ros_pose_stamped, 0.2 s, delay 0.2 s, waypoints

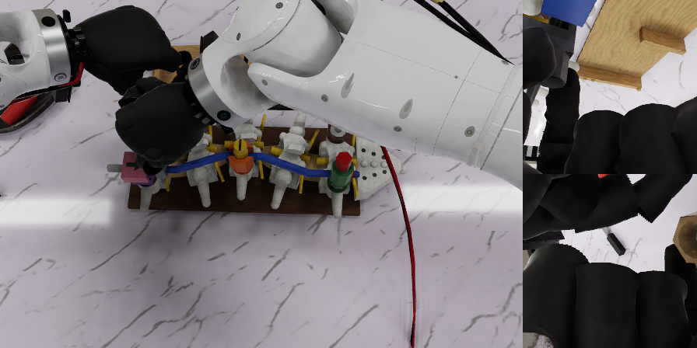R 432 140 138, 41 20 -89, 43 -90 0, 31, tips -19 -121 209, -10 -158 202, -24 -125 103, -9 -127 94, 10 -120 89. L 481 130 128, -36 -38 -85, 76 -65 -4, 10, tips 6 151 190, 4 160 183, -15 136 94, 0 135 82, 16 127 79. Camera 151 -2 700, 35 2 -93, 0 -100 -2
right_pose: {position: {x: 0.4318, y: 0.1398, z: 0.1383}, orientation: {x: -0.949, y: -0.212, z: -0.227, w: 0.053}}
right_gripper: {position: 0.0311}
right_thumb: {thumb_x: -0.0190, thumb_y: -0.1206, thumb_z: 0.2089}
right_index: {index_x: -0.0095, index_y: -0.1583, index_z: 0.2023}
right_middle: {middle_x: -0.0242, middle_y: -0.1249, middle_z: 0.1032}
right_ring: {ring_x: -0.0086, ring_y: -0.1269, ring_z: 0.0940}
right_little: {little_x: 0.0098, little_y: -0.1201, little_z: 0.0893}
left_pose: {position: {x: 0.4809, y: 0.1298, z: 0.1279}, orientation: {x: 0.872, y: 0.406, z: -0.254, w: 0.098}}
left_gripper: {position: 0.0095}
left_thumb: {thumb_x: 0.0056, thumb_y: 0.1506, thumb_z: 0.1896}
left_index: {index_x: 0.0041, index_y: 0.1599, index_z: 0.1833}
left_middle: {middle_x: -0.0148, middle_y: 0.1357, middle_z: 0.0940}
left_ring: {ring_x: 0.0003, ring_y: 0.1355, ring_z: 0.0824}
left_little: {little_x: 0.0159, little_y: 0.1265, little_z: 0.0794}

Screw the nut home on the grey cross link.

right_pose: {position: {x: 0.4352, y: 0.1376, z: 0.1378}, orientation: {x: -0.943, y: -0.235, z: -0.230, w: 0.053}}
right_gripper: {position: 0.0354}
right_thumb: {thumb_x: -0.0187, thumb_y: -0.1209, thumb_z: 0.2088}
right_index: {index_x: -0.0093, index_y: -0.1579, index_z: 0.2021}
left_pose: {position: {x: 0.4811, y: 0.1297, z: 0.1276}, orientation: {x: 0.873, y: 0.406, z: -0.255, w: 0.094}}
left_gripper: {position: 0.0000}
left_thumb: {thumb_x: 0.0039, thumb_y: 0.1501, thumb_z: 0.1904}
left_index: {index_x: 0.0042, index_y: 0.1597, index_z: 0.1832}
